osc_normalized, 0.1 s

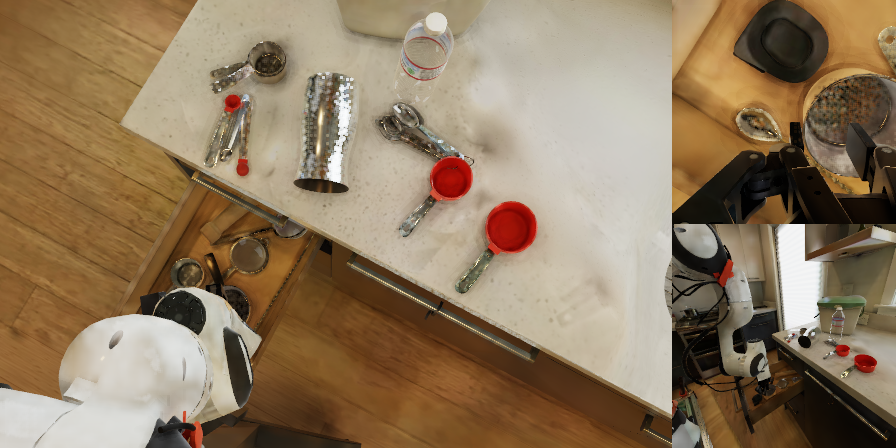R 372 18 -235, 0 0 -100, 93 37 0, 32. Camera 384 -175 884, 19 4 -98, 23 -97 1

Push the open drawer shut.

[-0.025, 0.103, 0.120, -0.001, -0.002, 0.118, 0.24]
